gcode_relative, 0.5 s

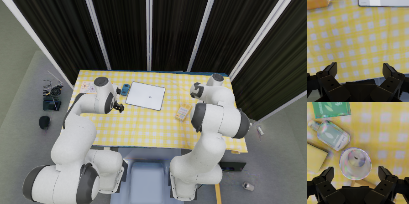R 519 -381 102, 0 0 -100, -100 -3 0, 85. L 335 247 238, 0 1 -100, -14 -99 0, 85. Camera -101 -32 1232, 46 2 -89, 8 -100 2

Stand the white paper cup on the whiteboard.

T1 G91 G1 X1.7 Y-1.4 Z-52.1 A0.0 B0.7 C2.4 S84.9
T2 G91 G1 X0.1 Y0.1 Z0.2 A0.0 B-0.1 C0.0 S85.0
